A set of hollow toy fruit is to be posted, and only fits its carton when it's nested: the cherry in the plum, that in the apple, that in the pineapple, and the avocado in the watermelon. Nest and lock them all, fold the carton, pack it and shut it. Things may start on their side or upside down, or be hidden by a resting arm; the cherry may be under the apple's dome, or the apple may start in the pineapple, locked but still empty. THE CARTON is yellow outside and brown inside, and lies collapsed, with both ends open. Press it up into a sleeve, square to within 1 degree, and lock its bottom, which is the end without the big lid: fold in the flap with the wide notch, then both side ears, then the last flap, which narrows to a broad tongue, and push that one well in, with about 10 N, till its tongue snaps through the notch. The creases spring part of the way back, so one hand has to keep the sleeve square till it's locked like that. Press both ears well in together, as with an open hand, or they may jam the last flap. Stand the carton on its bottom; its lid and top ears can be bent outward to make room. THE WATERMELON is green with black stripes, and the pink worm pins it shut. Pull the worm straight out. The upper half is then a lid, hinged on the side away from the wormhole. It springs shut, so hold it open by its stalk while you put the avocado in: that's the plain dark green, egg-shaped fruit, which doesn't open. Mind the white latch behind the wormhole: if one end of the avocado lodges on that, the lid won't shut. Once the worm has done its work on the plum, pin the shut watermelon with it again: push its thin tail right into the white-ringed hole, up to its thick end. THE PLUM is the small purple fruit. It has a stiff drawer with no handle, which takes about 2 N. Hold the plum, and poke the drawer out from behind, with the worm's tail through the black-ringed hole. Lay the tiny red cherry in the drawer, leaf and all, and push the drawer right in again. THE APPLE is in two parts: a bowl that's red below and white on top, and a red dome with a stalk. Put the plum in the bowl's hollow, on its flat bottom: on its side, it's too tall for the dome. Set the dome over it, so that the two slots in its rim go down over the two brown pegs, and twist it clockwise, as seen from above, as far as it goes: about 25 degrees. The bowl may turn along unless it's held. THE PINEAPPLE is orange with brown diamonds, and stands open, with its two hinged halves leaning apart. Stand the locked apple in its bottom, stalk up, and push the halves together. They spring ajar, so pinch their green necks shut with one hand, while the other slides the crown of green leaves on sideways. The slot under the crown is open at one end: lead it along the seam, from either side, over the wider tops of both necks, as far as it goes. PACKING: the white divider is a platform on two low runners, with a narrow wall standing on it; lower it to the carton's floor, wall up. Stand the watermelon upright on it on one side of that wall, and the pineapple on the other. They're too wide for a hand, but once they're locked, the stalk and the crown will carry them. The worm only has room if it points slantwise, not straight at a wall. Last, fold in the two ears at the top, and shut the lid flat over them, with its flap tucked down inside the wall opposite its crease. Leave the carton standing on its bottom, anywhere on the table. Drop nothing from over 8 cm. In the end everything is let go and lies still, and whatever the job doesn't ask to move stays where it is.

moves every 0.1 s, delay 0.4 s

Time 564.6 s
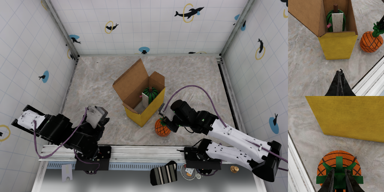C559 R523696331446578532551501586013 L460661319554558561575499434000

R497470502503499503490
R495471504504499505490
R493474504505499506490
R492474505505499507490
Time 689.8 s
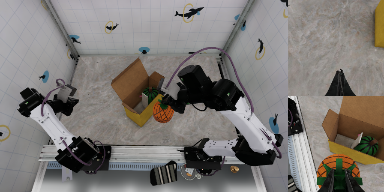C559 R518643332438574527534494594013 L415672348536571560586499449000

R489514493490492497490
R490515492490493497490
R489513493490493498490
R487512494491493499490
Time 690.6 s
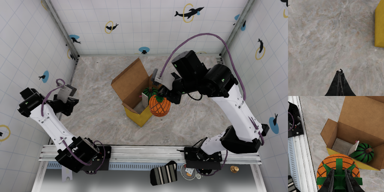C559 R513637336439576523529495596013 L415672348536571560586499449000

R500500496
hold
hold
hold
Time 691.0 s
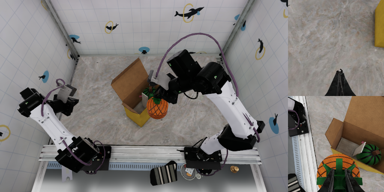C559 R510640336438577516524499597013 L415672348536571560586499449000

hold
hold
hold
hold
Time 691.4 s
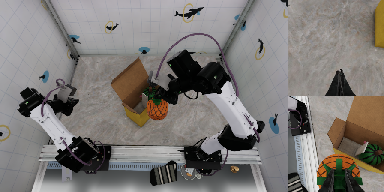C559 R510640335438577514524501597013 L415672348536571560586499449000

hold
R490499509501500501490
R481497518502501503490
R473498524502501503490
R470499527502501503490
R468497528503501504490
R469495528503501505490
R469493527504501506490
R468493527504501506490
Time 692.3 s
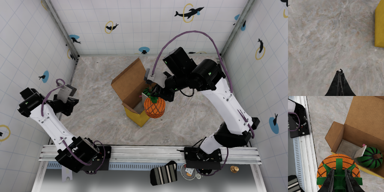C559 R506640339438577514524501597013 L415672348536571560586499449000

R467492528505501507490
R466491529506501508490
R473498522505501507490
R481505516503501505490
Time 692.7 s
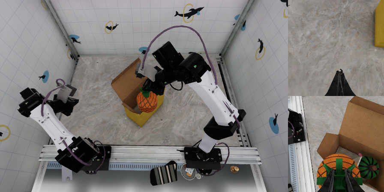C559 R497641346437576515524501597013 L415672348536571560586499449000

R487511510502501503490
R490514507
R491510506503500504490
R493502506505501506490
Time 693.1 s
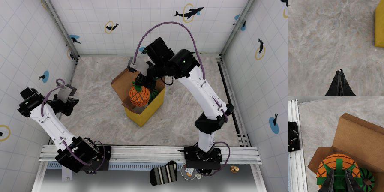C559 R490641354435574517525499597013 L415672348536571560586499449000

R493496505507500508490
R493496504507500509490
R495502503507500508490
R496507501506500507490
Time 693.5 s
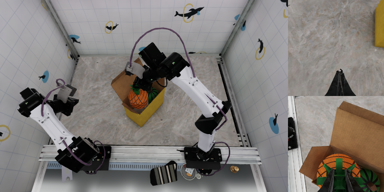C559 R487652356439578514525503597013 L415672348536571560586499449000

R497510500506500506490
R497510501506500506490
R497510502506501507490
R497509502506501507490
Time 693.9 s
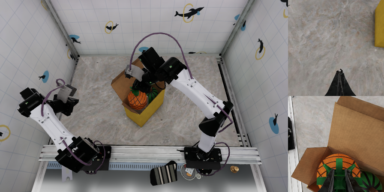C559 R486658357438577515525502597013 L415672348536571560586499449000

R497510502506501507490
R497509503507501507490
R497510502507501507490
R497510502506501507490
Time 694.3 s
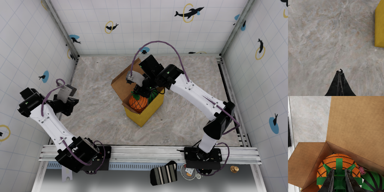C559 R486668357438577514525503597013 L415672348536571560586499449000

R498511501506501506490
R499510500505501505490
R499502500505500505490
R498496501505500505490
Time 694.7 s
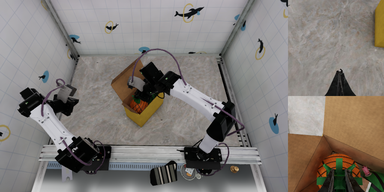C559 R487677356438578514525503597013 L415672348536571560586499449000

R498493502506500506490
R498496501506500506490
R499500500505500505490
R499500500505500505490
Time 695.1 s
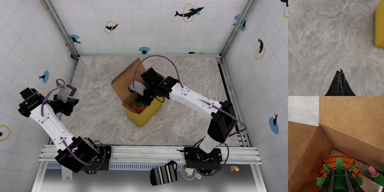C559 R487685356439578513525504597013 L415672348536571560586499449000

R499497501505501505490
R499497500504501504490
R500500500503501503490
R501503499503500502490
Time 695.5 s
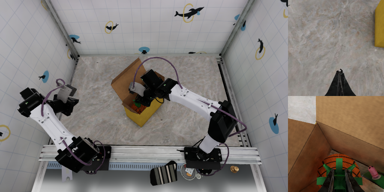C559 R487688356438577514525503597013 L415672348536571560586499449000

R502506498
R504507497501500500490
R504507497
R504507497
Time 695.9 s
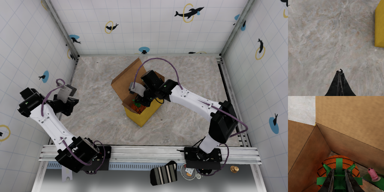C559 R486688357436576515526502597013 L415672348536571560586499449000

R503507497
R504507497
R504507497
R504507497
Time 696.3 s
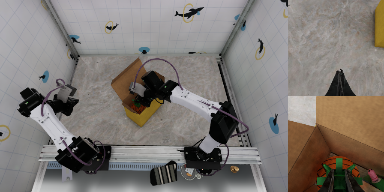C559 R486688357435575516525502597013 L415672348536571560586499449000

R503507498
R503507498
R503505500
R504505500
R503504500
R503504500
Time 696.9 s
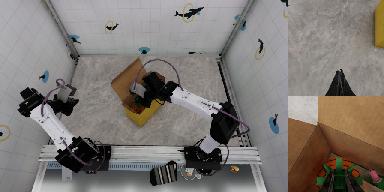C559 R486688356435574516525502597013 L415672348536571561586499449000

R503504500
R503504500
R503504500
R502504500
R502504500
R502504500
R502504500
R502504500
R502503500
R502503500
R503503500
R505503499
R506503499
R506503498
R506502497
R506502497
R507502497
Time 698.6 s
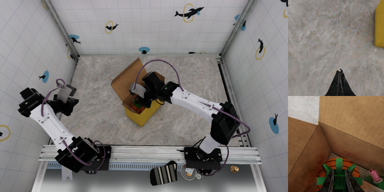C559 R486688356435574516525501597013 L415672348536571561586499449000

R507502497
R507502497
R506502498
R505502498
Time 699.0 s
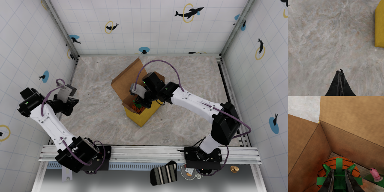C559 R487688355435574516525501597013 L415672348536571561586499449000

R505502498
R505502498
R504502498
R503501498
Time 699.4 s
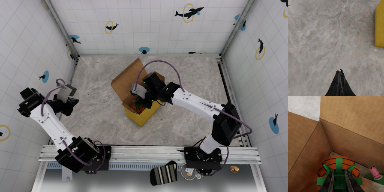C559 R487688355435574516525501597013 L415672348536571561586499449000

R503501498
R502501499
R502501498
R501501499
hold
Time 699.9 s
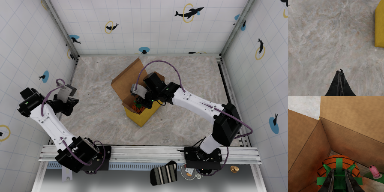C559 R488688355435574517525500597013 L415671348536571561586499449000

hold
R500500499500500500514
R499500500
hold
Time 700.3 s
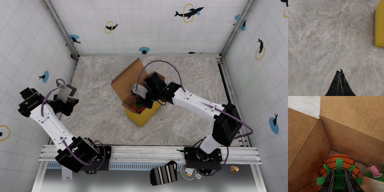C559 R488688355435574516525501597013 L415671348536571561586499449000

R496498501501500501489
R496499501501500501489
R496498501502500502494
R495497502502500502500
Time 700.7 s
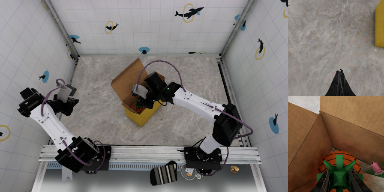C559 R489689354436575515525502597025 L415671348536571561586499449000

R495496502502500503500
R495496502502500503500
R495496502502500503515
R496496502501500502515
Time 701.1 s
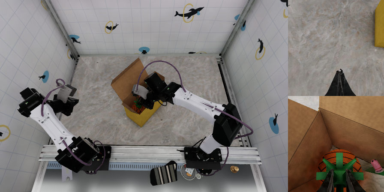C559 R490690354437576515525502597015 L415671348536571561586499449000

R498497501501500501508
hold
hold
hold
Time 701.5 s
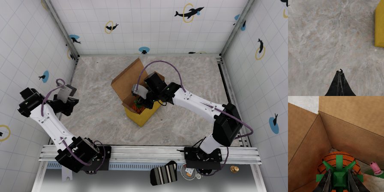C559 R489689355435575516525501597025 L415671348536571561586499449000

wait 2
R502502499499500499500
R504504497498500498500
R506498496498500498500
R507493495498500498500
R509487495
R510482494
R511477494
R510472495
R509468497501499502500
R507466499503499503500
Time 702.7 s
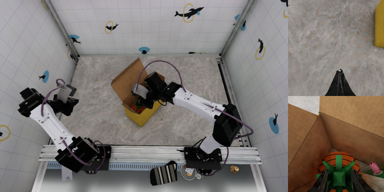C559 R490689354436576515525502597029 L415671348536571561586499449000

R505472500503499503500
R504480498502499502500
R503485498
R503487498
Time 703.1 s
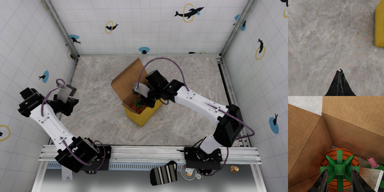C559 R491685354437577515526503597029 L415671348536571561586499449000

R502486499
R502486499502499502500
R502487499502499502500
R501491499
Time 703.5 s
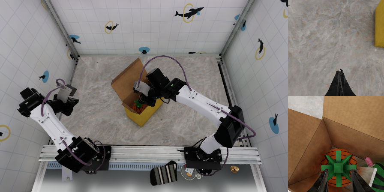C559 R492682354437576516526502596029 L415671348536571561586499449000

R500495499
hold
hold
hold
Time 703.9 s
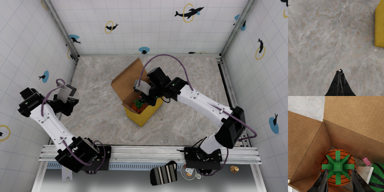C559 R493679354436575517526501597029 L415671348536571561586499449000

R503491498497501499500 L513496502504500496500
R508480496495502497500 L526491504508500493500
R509468496498503499500 L537489503511501491500
R510467496499504501500 L543489501512502489500
